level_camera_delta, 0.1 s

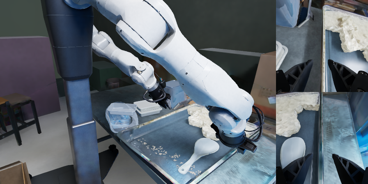R 340 414 539, 39 82 43, 60 13 -79, 45. L 161 418 898, 58 80 17, 59 -26 -77, 32. Camera 504, 0 34 94, 100 0 0

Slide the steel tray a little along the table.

R496468492500499500501 L492465499499500499501
